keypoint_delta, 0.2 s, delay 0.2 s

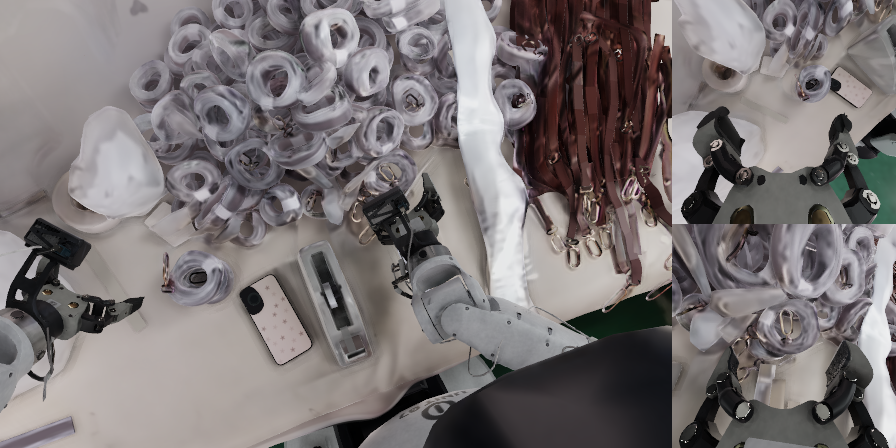R 105 916 257, -29 41 87, 86 -30 42, 120. L -340 773 83, 24 82 52, 91 0 -42, 119. Camera 1002, 0 98 21, 100 0 0

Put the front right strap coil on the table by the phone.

R492519539500495504502497501 L500500500504500498496500502
